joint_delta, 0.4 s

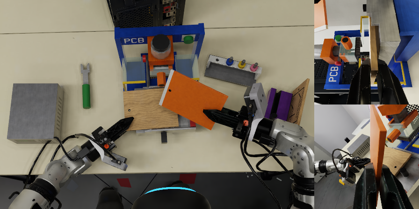R joints -18 -57 -15 -12 86 61 35, 274 -97 191, 37 92 -16, 72 -39 -57, 4. L joints -19 58 -44 0 48 -20 32, 280 80 75, 63 -78 3, 4 -1 -100, 6. Camera 70 13 938, 28 0 -96, 0 -100 0

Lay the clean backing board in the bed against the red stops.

R500500500500500500500496 L505500498493506508497524
